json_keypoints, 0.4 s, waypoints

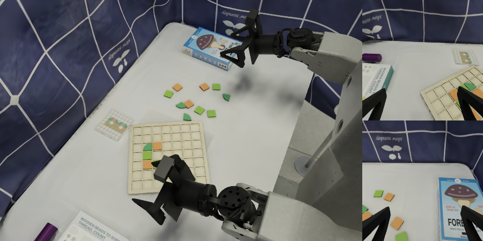R 442 -252 148, 93 -2 -36, -2 -100 0, 89. L 452 252 145, 93 1 -36, 1 -100 1, 89. Camera 274 453 757, 24 -52 -82, -90 -43 0
{"right": {"points": [330.1, -249.6, 191.4, 443.1, -197.2, 148.1, 440.9, -306.5, 148.1]}, "left": {"points": [340.4, 251.5, 188.4, 453.0, 197.7, 146.0, 451.7, 306.8, 144.4]}}

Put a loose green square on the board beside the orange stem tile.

{"right": {"points": [341.2, -246.2, 161.3, 432.7, -173.6, 100.1, 453.1, -280.9, 100.7]}, "left": {"points": [338.9, 250.0, 185.4, 451.5, 196.1, 143.0, 450.2, 305.3, 141.4]}}
